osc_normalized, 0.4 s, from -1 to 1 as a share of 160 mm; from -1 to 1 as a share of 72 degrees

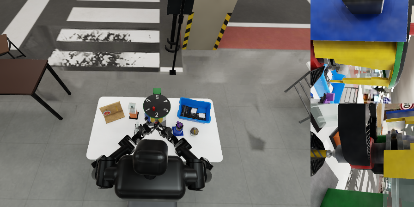R 477 -25 103, 69 70 -18, 71 -70 0, 9. L 476 -32 190, 71 -71 -1, -71 -71 1, 40. Camera -106 -16 1473, 51 0 -86, 2 -100 1

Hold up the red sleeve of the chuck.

[0.001, 0.000, 0.065, 0.000, 0.000, -0.002, 1.00, -0.001, -0.001, -0.005, 0.002, 0.002, -0.002, 0.42]
